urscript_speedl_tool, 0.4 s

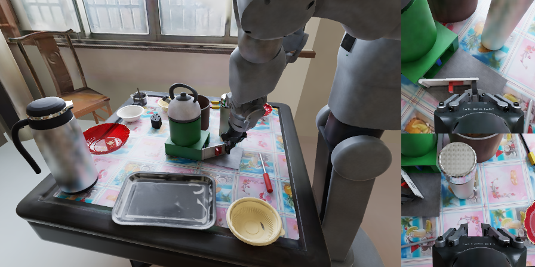R 233 449 846, -25 97 7, 29 0 96, 25. L 110 550 689, -8 91 41, 94 -6 32, 10. Camera 599, 0 57 82, 100 0 0

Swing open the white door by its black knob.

speedl(in_tool([0.001, -0.062, 0.047, 0.00, 0.01, -0.01]), a=5) # right
rq_move(195) # right
speedl(in_tool([-0.090, -0.043, -0.043, -0.43, -0.07, 0.95]), a=5) # left
rq_move(255) # left
